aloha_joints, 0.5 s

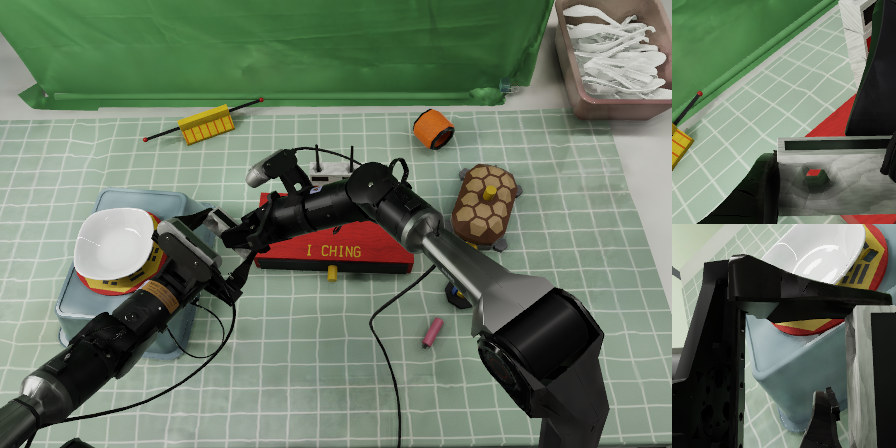R joints 35 115 -90 68 50 -53, 324 126 198, -1 87 -50, 77 -32 -56, 52. L joints -23 67 -26 17 -18 4, 318 143 192, 82 -46 -34, -56 -76 -32, 82. Camera 6 -30 848, 45 2 -89, 2 -100 -2
[-0.398, 1.177, -0.455, 0.292, -0.322, 0.075, 0.82, 0.610, 1.999, -1.579, 1.195, 0.879, -0.924, 0.52]

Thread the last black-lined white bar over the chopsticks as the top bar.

[-0.398, 1.177, -0.455, 0.292, -0.322, 0.074, 0.41, 0.631, 2.027, -1.602, 1.201, 0.857, -0.921, 0.52]
